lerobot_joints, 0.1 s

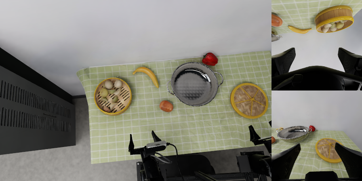R joints 6 0 2 -3 15 5, 184 -274 171, 97 12 -23, 13 -99 3, 100. L joints 5 18 -15 9 30 -3, 189 322 196, 87 14 -47, -8 99 14, 100. Camera 179 356 1058, 26 -3 -97, -9 -100 0
{"right_j1.pos": 5.7, "right_j2.pos": 0.0, "right_j3.pos": 1.7, "right_j4.pos": -2.7, "right_j5.pos": 14.8, "right_j6.pos": 5.2, "right_grip.pos": 100, "left_j1.pos": 5.0, "left_j2.pos": 18.0, "left_j3.pos": -15.2, "left_j4.pos": 8.5, "left_j5.pos": 29.9, "left_j6.pos": -3.1, "left_grip.pos": 100}

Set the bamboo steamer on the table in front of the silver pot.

{"right_j1.pos": 5.7, "right_j2.pos": 0.0, "right_j3.pos": 1.7, "right_j4.pos": -2.7, "right_j5.pos": 14.8, "right_j6.pos": 5.2, "right_grip.pos": 100, "left_j1.pos": 5.2, "left_j2.pos": 33.0, "left_j3.pos": -27.0, "left_j4.pos": 7.7, "left_j5.pos": 36.0, "left_j6.pos": -0.1, "left_grip.pos": 100}
